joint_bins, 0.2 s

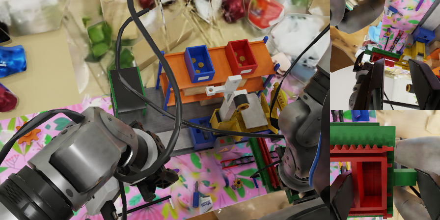R joints -107 -31 126 -35 -57 -47 39, 114 -131 88, -2 -29 -96, -100 8 0, 64. L joints -90 99 -66 -45 104 -55 45, 159 98 212, -4 -52 -85, 97 18 -16, 27. Camera 20 194 715, 40 -21 -89, -28 -95 10

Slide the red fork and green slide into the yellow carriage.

132 132 129 130 127 130 131 157 128 128 128 128 128 128 128 89
